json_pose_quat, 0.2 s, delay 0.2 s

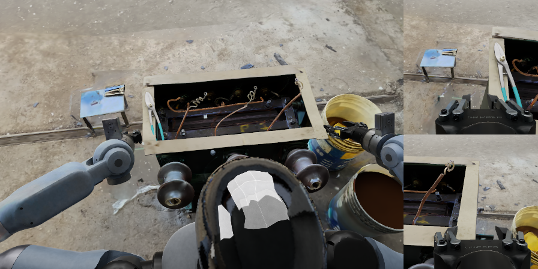R 435 -459 713, 73 7 -68, 9 -100 -1, 70. L 481 249 718, 69 1 -72, 7 -100 5, 30. Camera -36 66 1545, 50 -6 -86, -11 -99 0
{"right": {"position": [0.435, -0.459, 0.713], "rotation": [0.022, -0.915, -0.037, -0.400], "gripper": 0.070}, "left": {"position": [0.481, 0.249, 0.718], "rotation": [0.010, 0.927, 0.042, 0.372], "gripper": 0.030}}

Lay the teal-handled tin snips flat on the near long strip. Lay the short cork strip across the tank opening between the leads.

{"right": {"position": [0.447, -0.445, 0.706], "rotation": [0.013, -0.921, -0.022, -0.389], "gripper": 0.064}, "left": {"position": [0.509, 0.205, 0.717], "rotation": [-0.008, 0.932, 0.079, 0.352], "gripper": 0.020}}
